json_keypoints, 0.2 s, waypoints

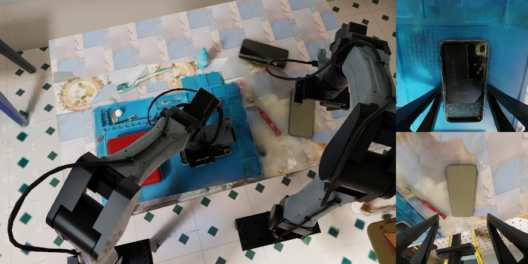R 286 -383 83, -1 1 -100, -37 -93 0, 86. L 248 -73 16, 0 -25 -97, -100 -3 1, 78. Camera 48 -16 798, 30 -6 -95, -21 -98 0
{"right": {"points": [286.9, -384.0, 203.4, 305.1, -333.9, 83.5, 266.0, -432.2, 83.2]}, "left": {"points": [248.1, -43.2, 132.1, 198.9, -74.4, 16.4, 296.4, -71.6, 15.4]}}

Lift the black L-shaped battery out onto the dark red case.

{"right": {"points": [286.8, -383.9, 203.4, 305.2, -333.7, 83.6, 266.0, -432.5, 83.3]}, "left": {"points": [246.5, -46.4, 137.6, 198.2, -73.0, 20.6, 294.7, -69.6, 19.8]}}
